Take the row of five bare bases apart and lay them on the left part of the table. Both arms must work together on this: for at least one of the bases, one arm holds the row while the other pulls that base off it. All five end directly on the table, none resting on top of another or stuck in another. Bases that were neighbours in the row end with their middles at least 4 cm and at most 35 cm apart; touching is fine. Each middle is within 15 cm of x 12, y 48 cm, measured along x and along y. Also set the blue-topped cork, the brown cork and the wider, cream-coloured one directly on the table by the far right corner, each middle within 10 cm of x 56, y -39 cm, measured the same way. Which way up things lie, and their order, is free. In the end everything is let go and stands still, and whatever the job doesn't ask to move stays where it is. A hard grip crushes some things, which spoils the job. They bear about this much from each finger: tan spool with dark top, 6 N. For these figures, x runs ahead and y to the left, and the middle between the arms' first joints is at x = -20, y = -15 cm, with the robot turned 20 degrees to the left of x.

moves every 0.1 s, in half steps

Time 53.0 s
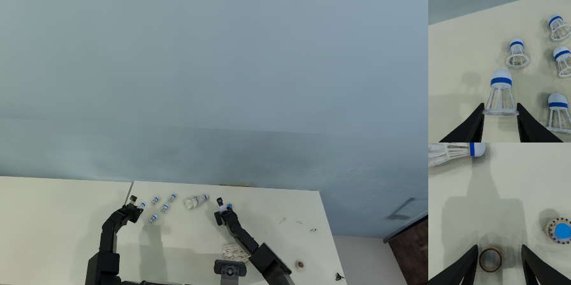C548 R512812391477581554591499541049e579780312 L396803394529571564591500458036e386756288

R491512489496498502470
R493512489496498502470
R495512490496500500482
R495510492
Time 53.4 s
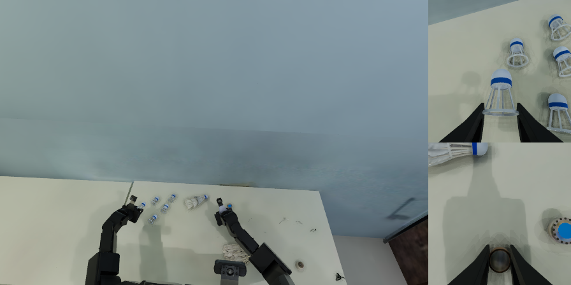C548 R511812391476581553591499542023e579781312 L396803394529571564591500458036e386756288

R495510492
R499510494
R504492496498500500507 L500512500
R504476496 L500524500
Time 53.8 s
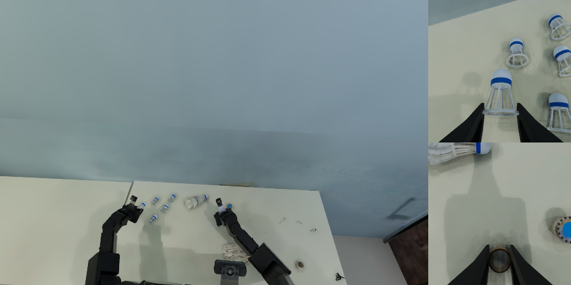C548 R510812390476582552591500542023e578781312 L396803394529571565591501458036e386756288

R528440504500508500500 L500542498
R553408513504514502500 L498558498
R597414532512522503500 L500550500496496496490
R630442541512528501500 L498534502498496496490
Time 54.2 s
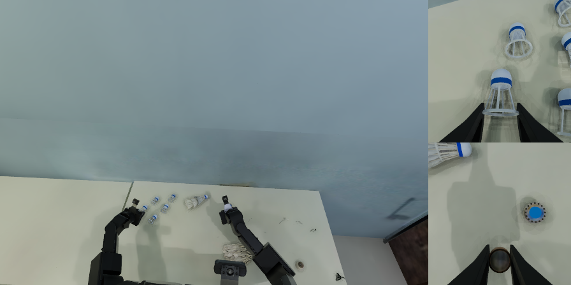C548 R522804389481584551594502533023e584780311 L397812394529571564590501457036e388758289

R648466539508532497500 L496514504500498498521
R646472535506532499500 L496506502498498498521
R639474530506532501500 L498488502500498498515
R639478526506532499500 L498472502
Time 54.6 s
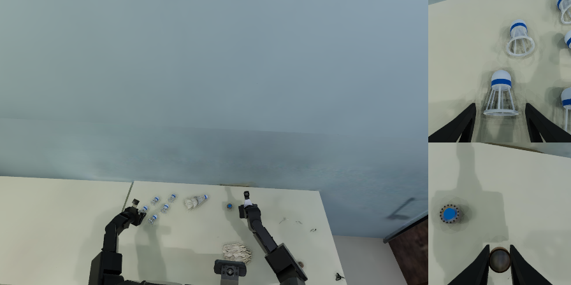C548 R550802395494583555599500510023e596778306 L397812394529571563590501457055e387758289

R639482526504530500500 L498434498
R639482528504532500500 L494398499
R647484529504534500500 L480400484506500503500
R647484529504532500500 L478418474
